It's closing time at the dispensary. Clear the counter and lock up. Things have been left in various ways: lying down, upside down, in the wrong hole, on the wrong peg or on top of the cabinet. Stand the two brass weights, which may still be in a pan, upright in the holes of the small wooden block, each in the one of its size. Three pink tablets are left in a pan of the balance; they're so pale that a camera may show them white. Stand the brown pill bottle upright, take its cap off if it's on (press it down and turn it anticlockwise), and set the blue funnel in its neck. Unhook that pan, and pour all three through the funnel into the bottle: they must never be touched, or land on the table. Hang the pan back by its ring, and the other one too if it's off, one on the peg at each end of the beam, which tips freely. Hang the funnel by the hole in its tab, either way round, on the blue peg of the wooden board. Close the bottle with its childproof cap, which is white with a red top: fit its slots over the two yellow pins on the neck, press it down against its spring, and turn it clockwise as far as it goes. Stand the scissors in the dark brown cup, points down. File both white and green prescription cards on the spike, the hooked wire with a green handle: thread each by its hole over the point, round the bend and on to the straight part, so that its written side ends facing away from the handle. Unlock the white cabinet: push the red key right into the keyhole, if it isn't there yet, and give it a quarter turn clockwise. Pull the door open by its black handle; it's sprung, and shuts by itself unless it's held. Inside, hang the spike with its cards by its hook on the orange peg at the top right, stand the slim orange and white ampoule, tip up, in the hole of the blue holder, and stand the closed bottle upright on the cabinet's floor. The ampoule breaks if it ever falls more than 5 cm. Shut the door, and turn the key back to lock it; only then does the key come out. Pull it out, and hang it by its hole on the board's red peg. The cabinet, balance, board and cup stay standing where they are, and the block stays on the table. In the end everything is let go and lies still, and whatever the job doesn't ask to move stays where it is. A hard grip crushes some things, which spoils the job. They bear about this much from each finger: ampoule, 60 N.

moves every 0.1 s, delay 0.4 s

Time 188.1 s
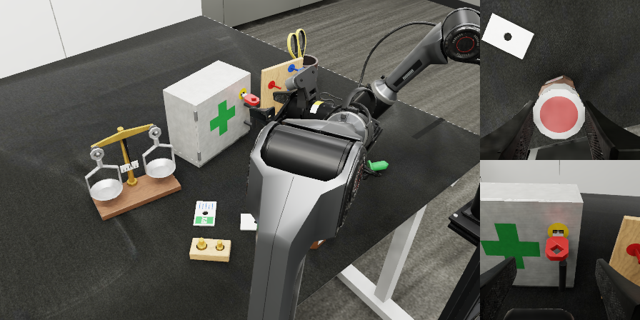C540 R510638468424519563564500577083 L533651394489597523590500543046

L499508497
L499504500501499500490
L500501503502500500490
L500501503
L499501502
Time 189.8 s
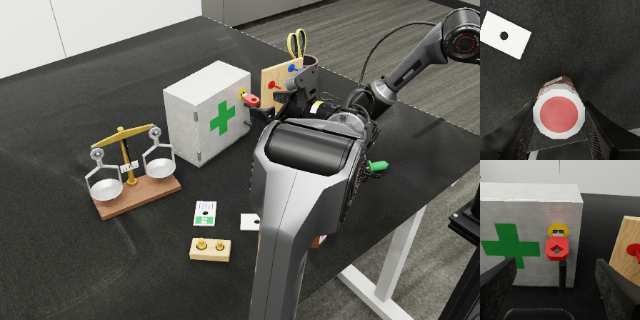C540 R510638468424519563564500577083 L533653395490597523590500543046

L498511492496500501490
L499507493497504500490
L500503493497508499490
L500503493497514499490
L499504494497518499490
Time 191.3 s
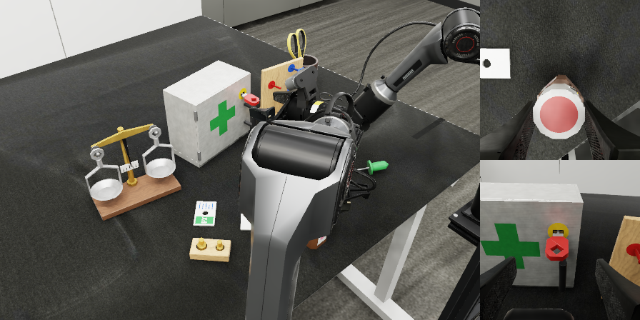C540 R510638468424519563564500577083 L533654394502597525600500494046

L501502495498523499490
L502502495497523499490
L502502495497523499490
L502503494496523500490
L502504495496519500490
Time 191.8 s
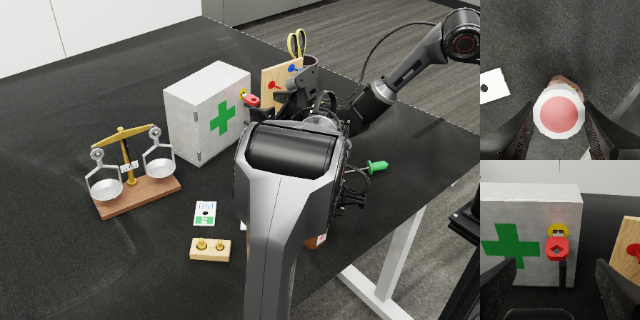C540 R510638468424519563564500577083 L533654394509597523594500465046

L502505495496515499490
L503497497498509499490
L505490500501505498490
L505489501501502498490
L504489501
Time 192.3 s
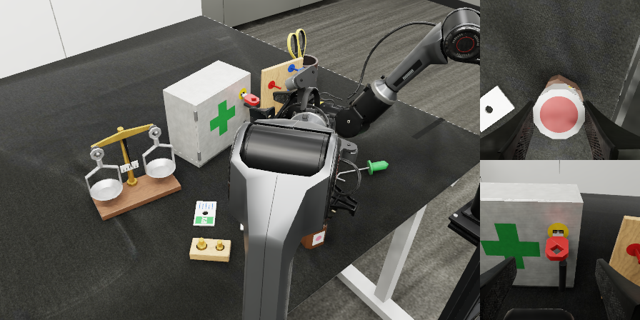C540 R510638468424519563564500577083 L533654394515597519580500439046

L504494501
L503497501500500499490
L503500502
L503500502
L503500502
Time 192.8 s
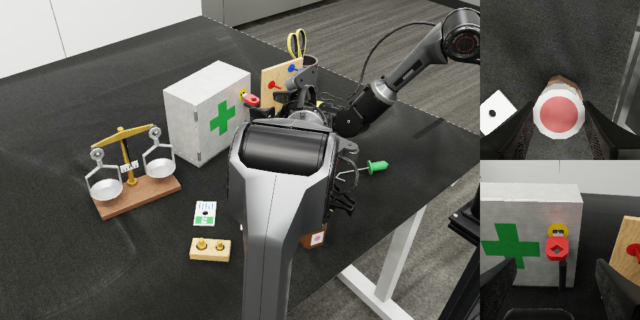C540 R510638468424519563564500577083 L533653394516597518576500435046

L503500502
L503500501
L503499501
L502499501
L502500501
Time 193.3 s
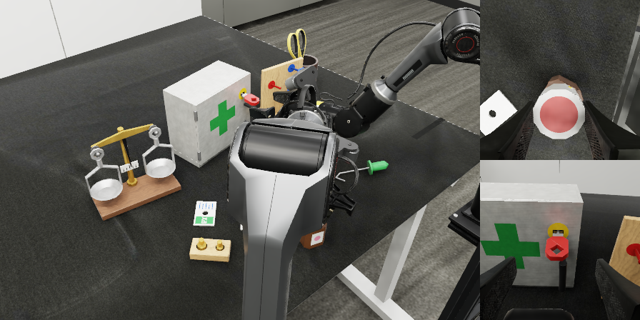C540 R510638468424519563564500577083 L533653394516597519576500435046

L502499501
L502499501
hold
hold
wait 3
L500499500500500501518
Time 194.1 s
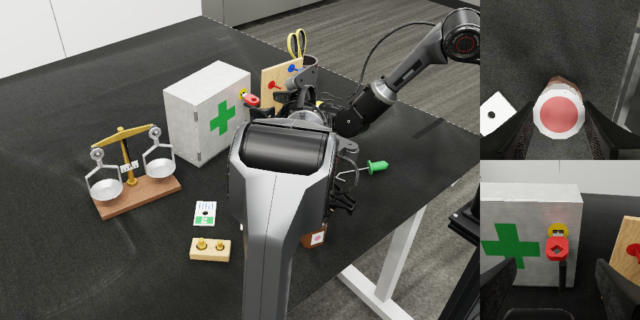C540 R510638468424519563564500577083 L534653394517597519577499436046

L500500500500500501518
L500500499500500501512
hold
hold
hold
hold
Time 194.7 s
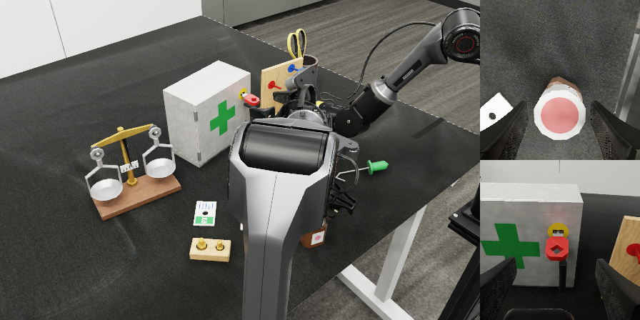C540 R510638468424519563564500577083 L534653395517597519576499436062

hold
hold
hold
hold
hold
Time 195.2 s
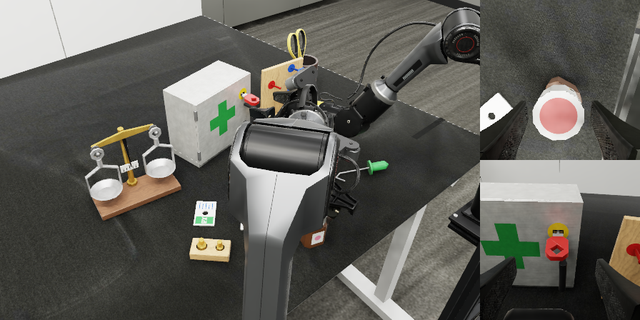C540 R510638468424519563564500577083 L534653395517597519577500436062

R500499500500500500467
R500500500500500500467
R500500500500500500480
hold
hold
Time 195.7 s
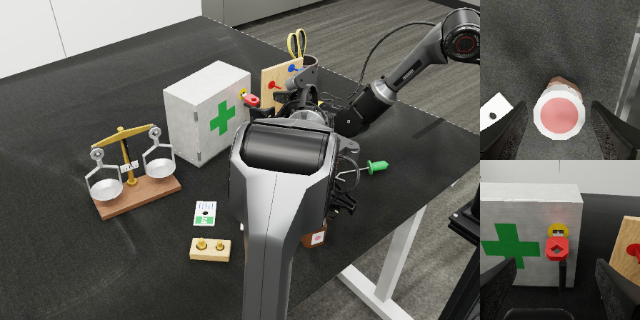C540 R510638468424519563564500577071 L534653395516597519576500435062

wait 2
R493503506500499499500
R488505511500499498500
R486508513499498497500
R488508513500498497500
R490507511
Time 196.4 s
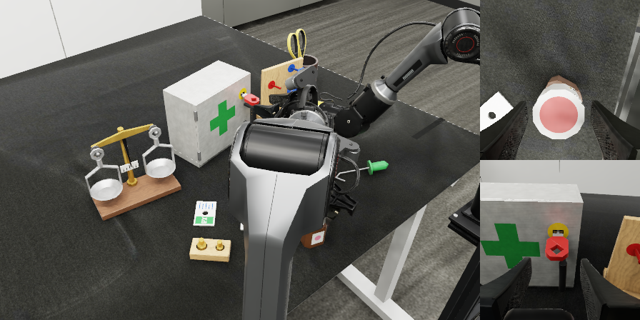C540 R510637468424519563564500577051 L534653394516597519576500435062

R492505509
R493504508
R494504508
R494504508
R497503506
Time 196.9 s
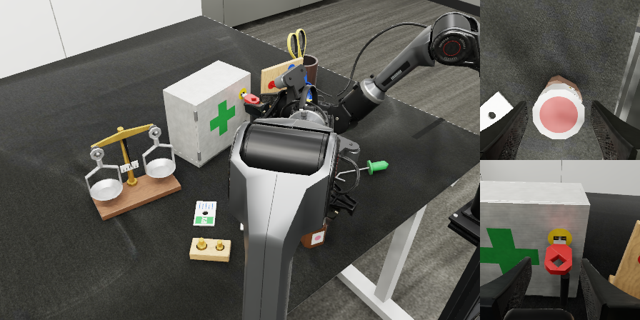C540 R504639472424520561563499578051 L534653394516597519576500435062

R499501504500501500500
R501498502500502501500
R502499502
R502499503
R501499501
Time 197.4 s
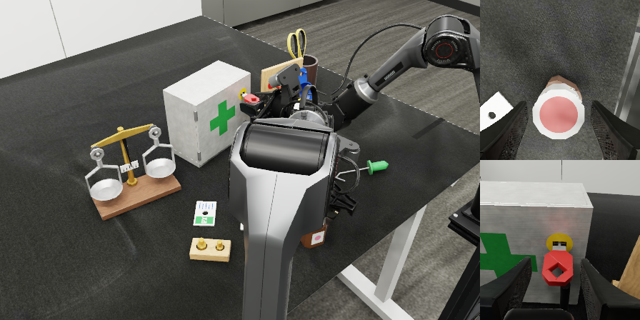C540 R501640474424520561563500578051 L534653394516597519576500435062

hold
hold
R500499501501500500467
R500499501501500500467
R500500500500500500481
R500500500500500500491
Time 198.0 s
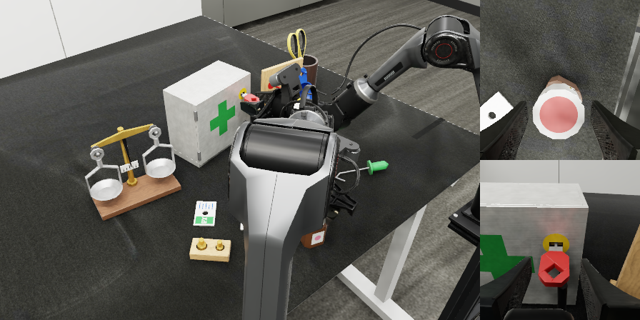C540 R502640475425520563564500577051 L534653394516597519576500435062

R500500500500500500491
R500500500500500500491
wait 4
R500497501496500496490
R501494501492500493490
R500492501491500491490
R500490501491500492490
R499492500493499496490
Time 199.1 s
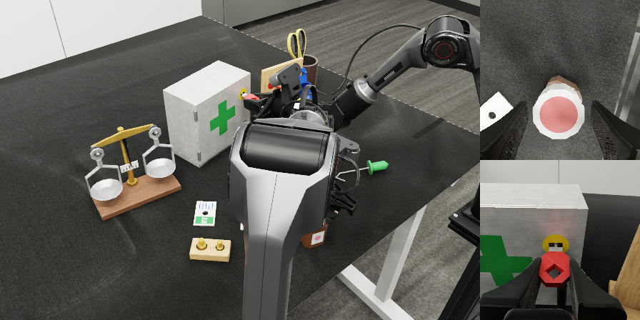C540 R502639475425520563564500577028 L534653394516597519576500435062

R498493499495498499490
R499496498494498503490
R501500497491499505490
R501499497487499508490
R501499497485498510490
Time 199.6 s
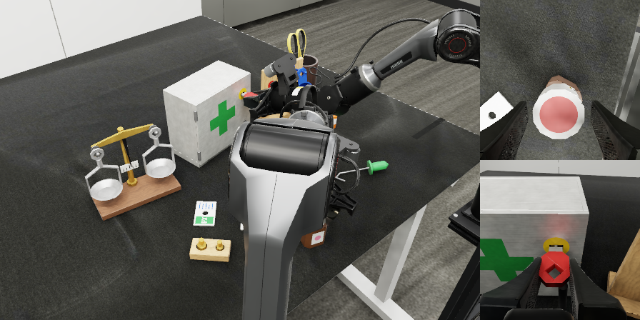C540 R502638474427534560564502577028 L534653394516597519576500435062

R502499497482498512490
R502499497481498513490
R502496498480499515490
R501493499481499516490
R501498498480499516490
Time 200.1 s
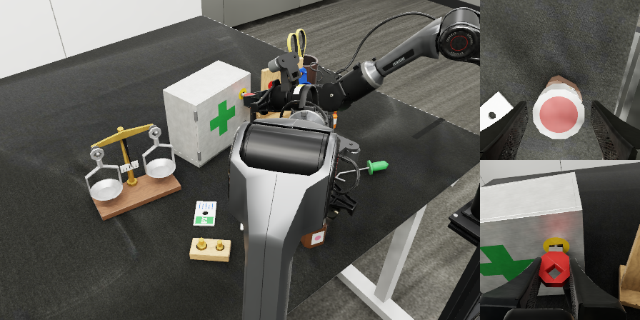C540 R502638474424534555563519575028 L534653394516597519576500435062

R501502498480499515490
R501503498479499514490
R501505498479499514490
R502504498479500514490
R502504498479500514490
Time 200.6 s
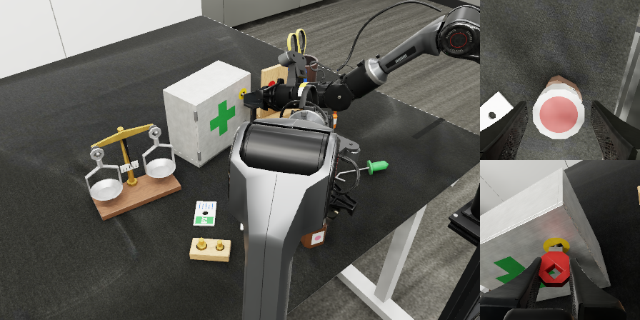C540 R502638474417532546556551565028 L534653394516597519576500435062

R502504498479500514490
R502504498479500514490
R502504498479500514490
R502503499479500514490
R502503499479500514490
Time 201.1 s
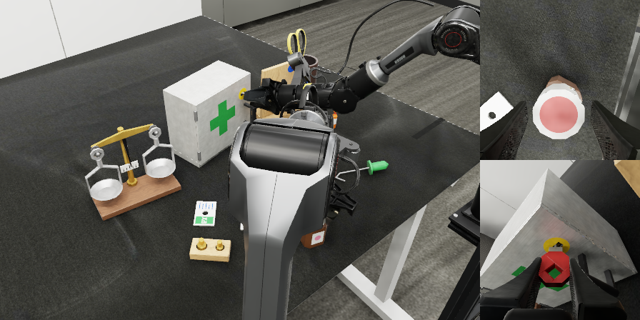C540 R502637474412525539543578546027 L534653394516597519576500435062

R502504499479500513490
R502503499479500513490
R502503499479500514490
R503504500480501514490
R503504502480502513490
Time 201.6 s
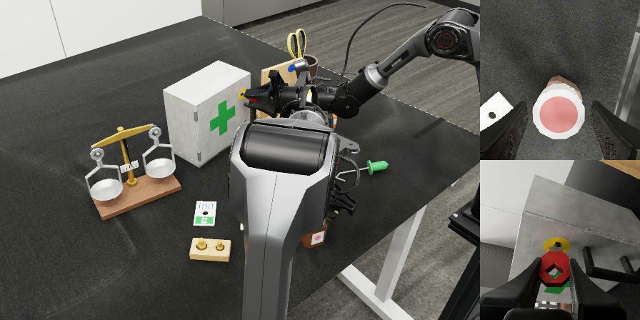C540 R502637474407516534523596518027 L534653394516597519576500435062

R503504502483502511490
R503505502485502509490
R501502501492501505490
R500498501497501502490
hold
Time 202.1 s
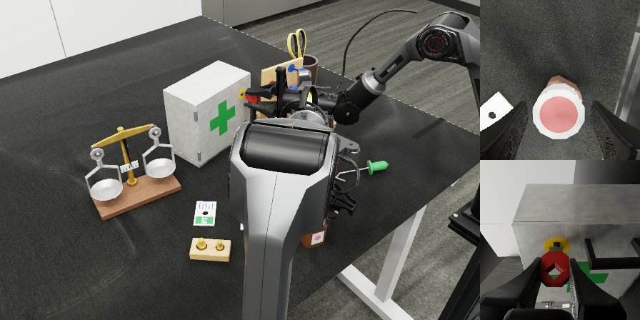C540 R502636474406506533504600492027 L534653394516597519576500435062

hold
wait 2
R500500501500500500514
R500500501500500500510
R500500501500501500505
hold
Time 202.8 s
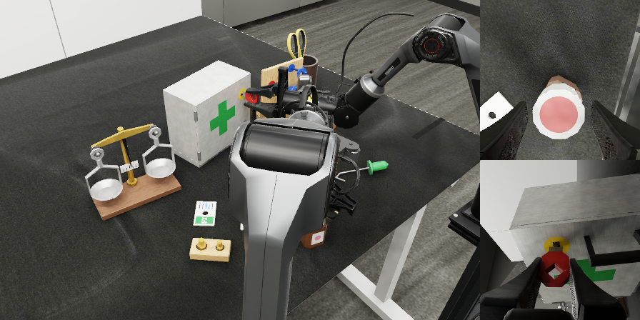C540 R502636474406503533499599487027 L534653394516597519576500435062

hold
hold
hold
hold
hold
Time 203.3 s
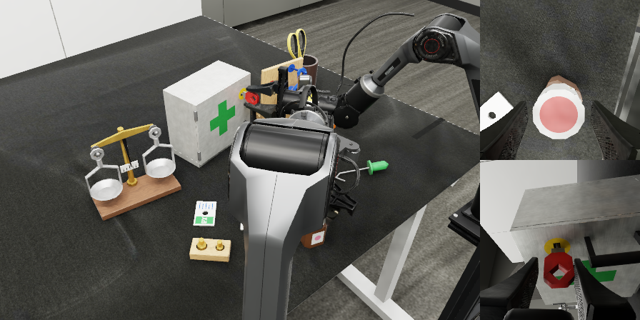C540 R502636474406503534499599486037 L534653394516597519576500435062

hold
R511497494501499500500 L496486498
R522495488502498500500 L493471496
R523494488502498501500 L492470497
R529497487502498499500 L492465497501498499500
R536502488502499498500 L491463496
R529503490502499498500 L492471497
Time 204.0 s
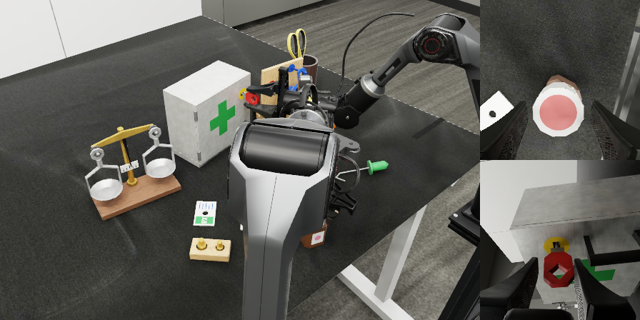C540 R503636473406504534499599487037 L534651394516597519576500435062

R520501484506498494500 L488470495500492496500
R512499476511496490500 L483468493499487493500
R509499478510496491500 L485473494500487492500
R502499478512496490500 L484477494500485491500
R497497480515496490500 L481482493499482491500
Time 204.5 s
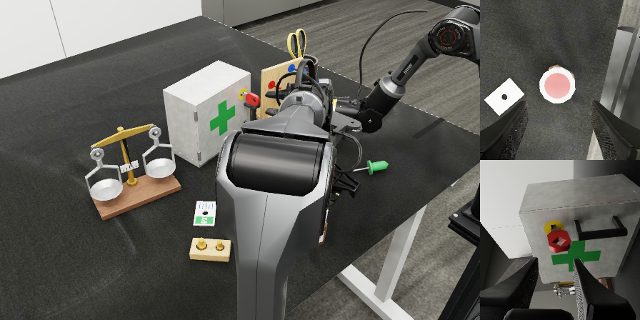C540 R514637468406506533502599489037 L531638391517597519577499436062

R492494479518495488500 L478484491498480490500
R490494480519495488500 L477485491498478490500
R488495480519494487500 L479485492499478489500
R486494481520494488500 L480486492500478488500
R486494481520493487500 L481487492500478487500
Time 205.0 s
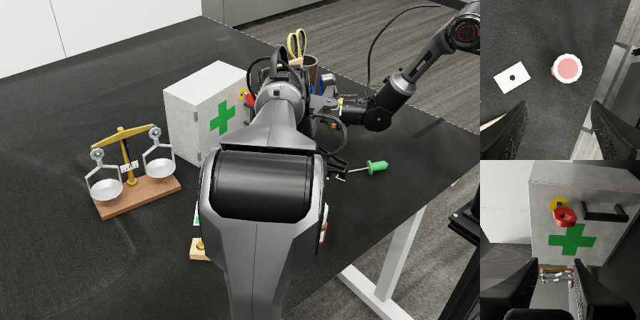C540 R514635459405512528516598510037 L522628387522595523588491454062

R486495481519493487500 L481487492500478487500
R486497481519492487500 L482487493501478487500
R486498481518492487500 L483487493501478487500
R487500480518491487500 L484488493501478487500
R488501480518491486500 L484489494502478487500
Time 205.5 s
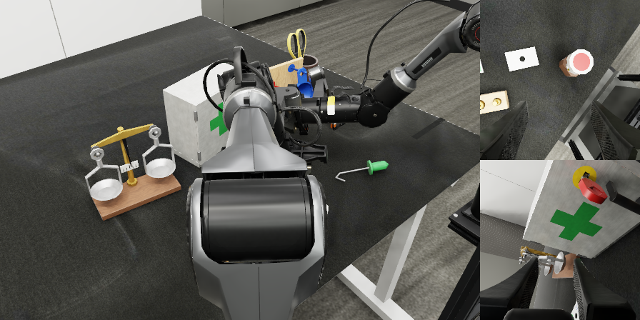C540 R508634451405521523528589535037 L514622384527592530595479479062

R489503479517491486500 L484489494502477487500
R490504479517490486500 L483489495503477487500
R491506479516490486500 L483489496504477487500
R492508478516489486500 L483489497504478488500
R494510477515489485500 L483489497504478488500
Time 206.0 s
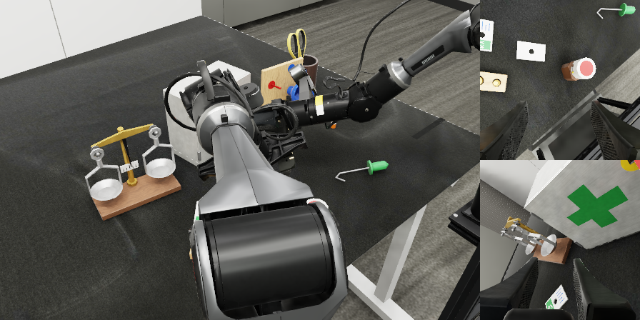C540 R502635441408535517537568563037 L506618379531586540592462510062

R496513477515488484500 L483488497505477488500
R498516476514488484500 L483489497505477488500
R499519476513488483500 L483489497506477487500
R501521475514487483500 L482489497506478487500
R503521475513486483500 L482489497506478488500
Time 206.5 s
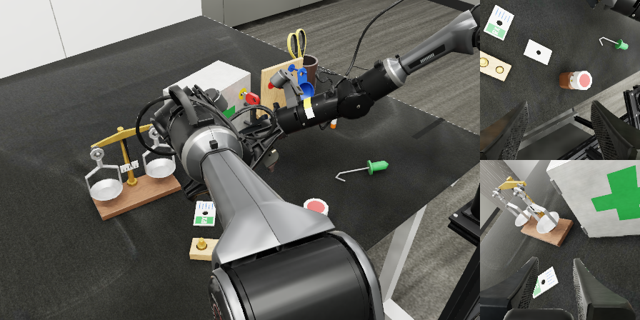C540 R498637432413549511536545582037 L499614376530580552579448534062

R505523474513486483500 L482489497506478488500
R507523473512485483500 L482489496507478488500
R510525472511486482500 L482490496507478488500
R511526472510486482500 L482490496507478488500
R512526474508488484500 L484491497506481491500
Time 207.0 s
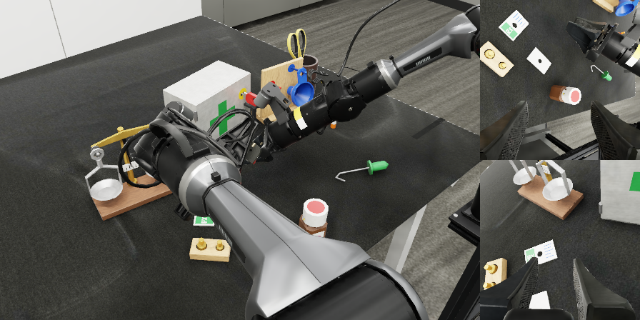C540 R498644421424565506526522594037 L493610373524572565557435551062

R511524478508489486500 L486493498505485493500
R510520482506491489500 L489494499505489495500
R508514489504494492500 L491496500504492496500
R506513493503496494500 L493496501503495498500
R504512495502497495500 L495497502502497499500
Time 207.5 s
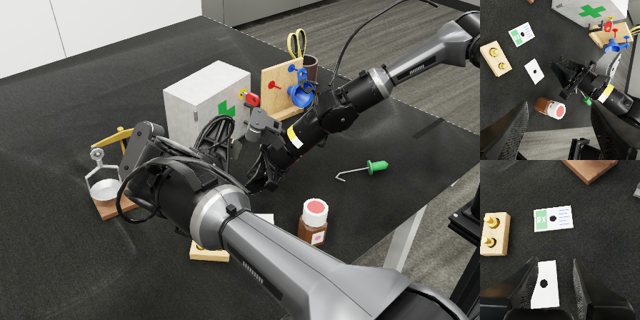C540 R501652410438578502512507599037 L488608370516565574535426557062

R503512496502498495500 L496497502502498499500
R503511496502498496500 L496497503
R504510496501499496500 L497497503
R504510497501499496500 L498498502
R504510497501499496500 L498499501
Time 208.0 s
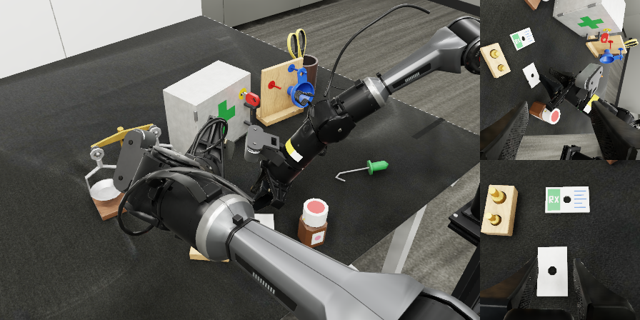C540 R503658405446584501504501600037 L486607369513563577528423558062

R503508498501499497500 L498500501
R502506499
R502504501
R502502501
R502502501
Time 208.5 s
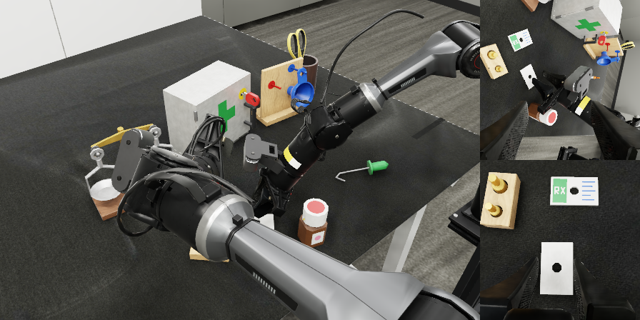C540 R504661403448586501502501600037 L486607370513561578527422557062

R502502501
R502502501
R501502501
hold
hold
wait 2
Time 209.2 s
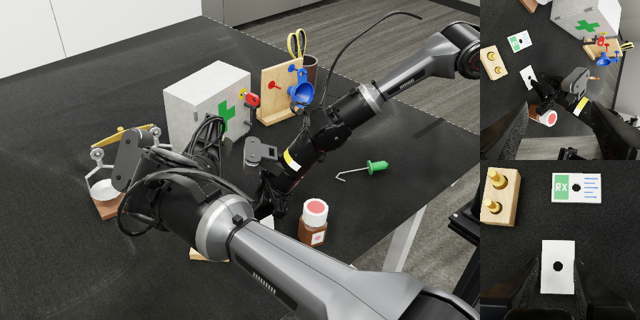C540 R505662403449586501502500600037 L486606370512561578527422557062

hold
R500499501500500500530
R500499500500500500530
R500499500500500500517
hold
hold
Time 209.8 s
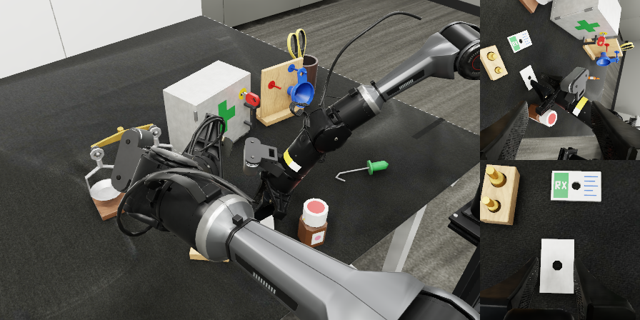C540 R505662403450587501501500600043 L486606370512561578527422557062

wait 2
R494505502500501502500
R488510504499502503500
R485515505499501503500
R485516505
R489512504
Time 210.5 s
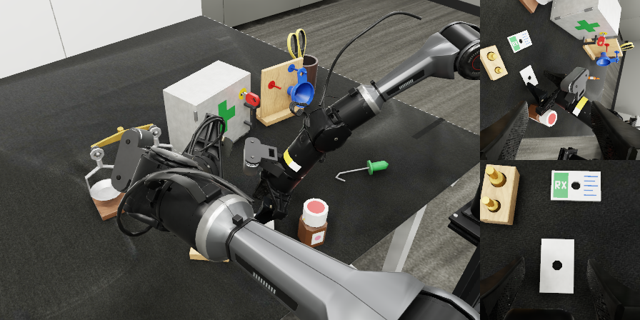C540 R505662403450587501502500600066 L486606370512561578527422557062

R491510503
R492508503
R492508502
R492507503
R493506503
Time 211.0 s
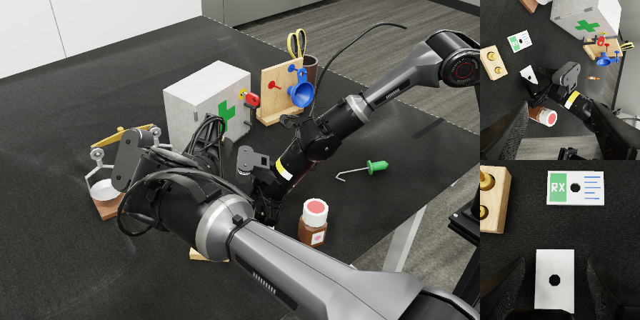C540 R501668404449586501503501600066 L486606370512561578527422557062

R497504502500500500500
R501503500501499499500
R501502500
R501502500
R501502500
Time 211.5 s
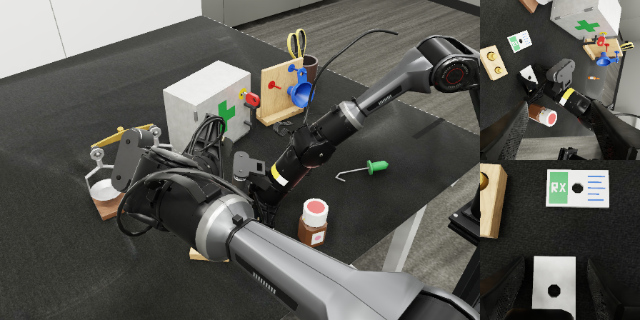C540 R499671404449586501502500600066 L486606370512561578527422557062

hold
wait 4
R501501499500500500473
R501501500500500500473
R501501500500500500486
hold
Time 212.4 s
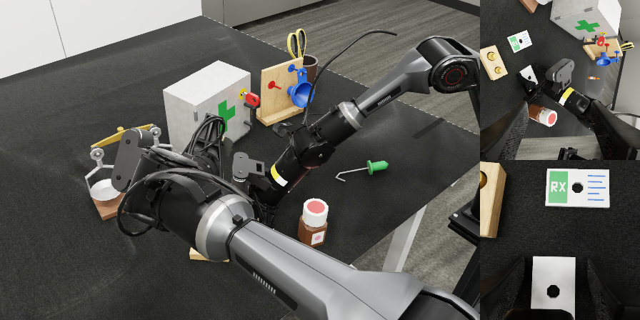C540 R499671404449586501501500600066 L486606370512561578527422557062

hold
hold
R501501500500500499506
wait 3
R500486499499501501500 L506497506501501496500
R500471498498501501500 L512494511502503492500
R500467497 L513492512502503491500
R502464509495506503500 L519488518503505488500
R505466522492512505500 L525485522503507484500
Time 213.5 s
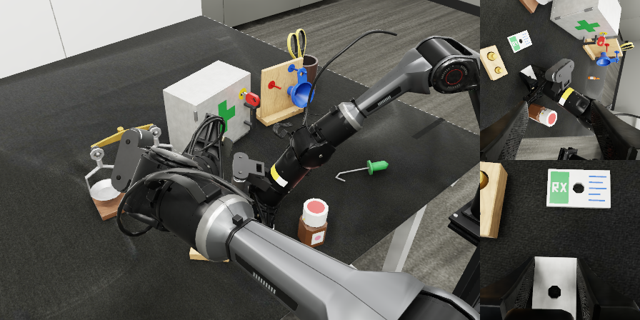C540 R499671404449586501501499600043 L486606370512561578527422556062

R505472525493512505500 L524485519503507485500
R504470524491515506500 L527484521503508483500
R500465519489517508500 L531482524503509481500
R499471511491514507500 L525485519503507485500
R496472508490514509500 L527484520502507485500
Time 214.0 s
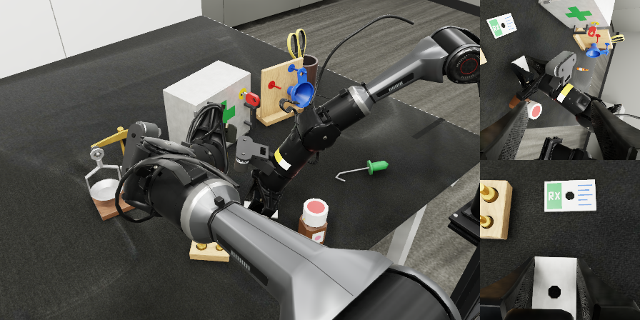C540 R501661408449586500510506599043 L491604377526556579516417553062

R494475507489515509500 L530483522502508483500
R494479506491512508500 L526485518502507486500
R493480507491512509500 L528486520502507485500
R493483508491513509500 L531486524501507484500
R493485508492512508500 L528487522501507486500
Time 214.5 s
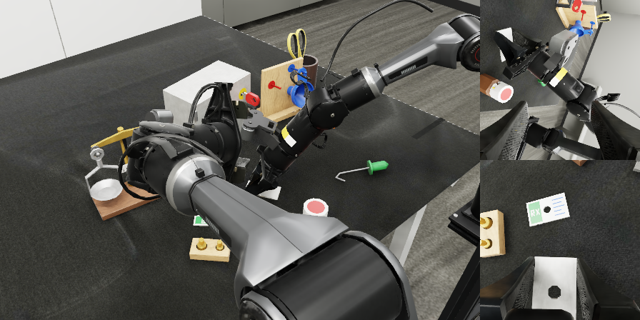C540 R501653412443582501527518595043 L500600386543546577503413550062

R493484511490515509500 L529491523501506489500
R493484515489516510500 L530495524501505491500
R493484519487518512500 L523496518501503494500
R494484522487519512500 L512495509501502497500
R495484523486519512500 L505493503
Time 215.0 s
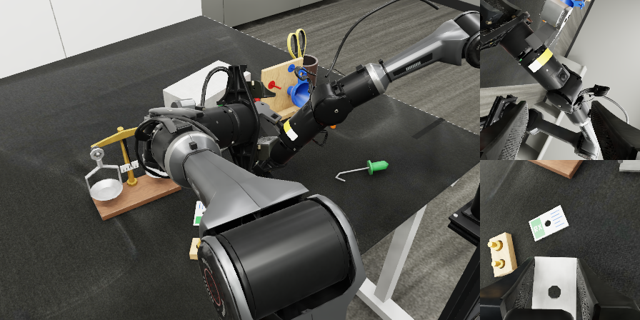C540 R500650414437578501541531586043 L511598396557536574491414550062

R496484523485519512500 L504493501
R497483524486518513500 L504494500
R499483524485519513500 L504494500
R500482525485519514500 L503495500
R501482525485519514500 L502496500
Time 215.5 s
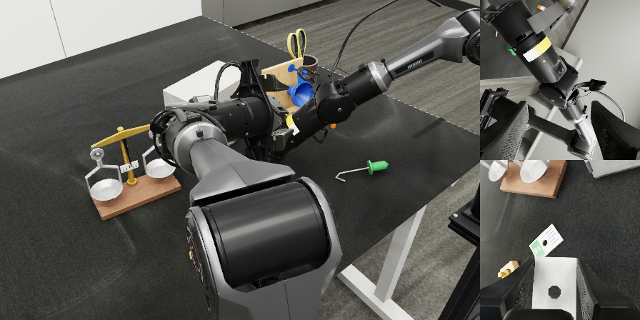C540 R498648421430571505556550566043 L515598400561533572487414550062

R502481525485519514500 L502498499
R504480526484518514500
R505479525485517514500
R506478524485517515500
R507477522486516515500
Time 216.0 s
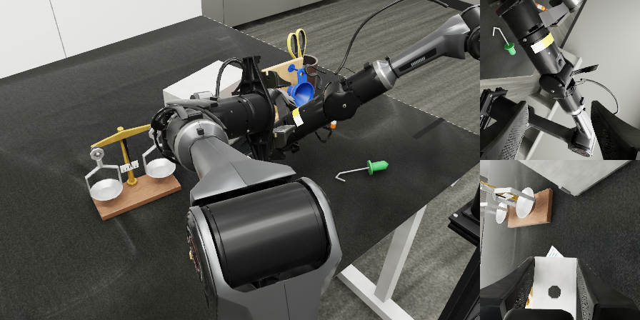C540 R499645430423563511562569538043 L516597400561533572488414549062

R509476522486516516500
R510474520485516516500
R511473519485515517500
R512471516484514517500
R513469514484514518500
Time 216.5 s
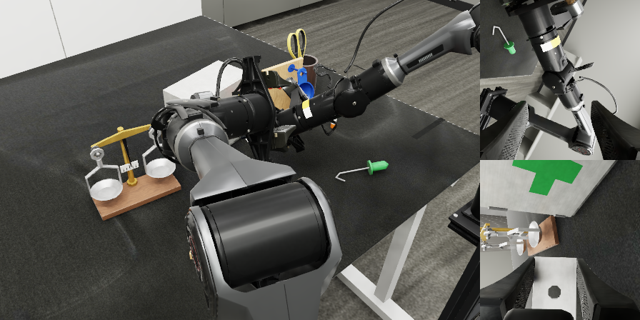C540 R502641438418555517557582511043 L516597400561533572488414549062

R513466507484512518500
R514465502484511519500
R515461494483509519500
R516458488483507520500
R513458478486503517500
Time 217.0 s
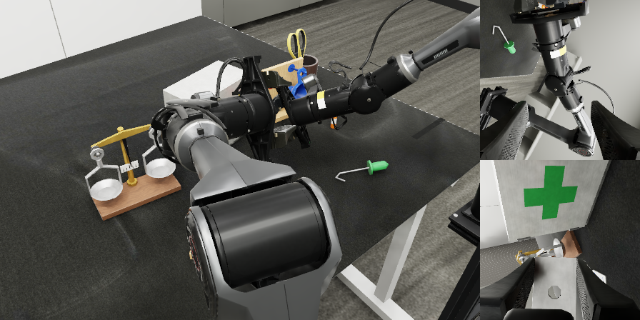C540 R508633443413543524538590479043 L516597400561533572488414549062

R511460470488499515500
R510462466490496513500
R507472477493498510500
R506475476496496508500
R506476474497495507500
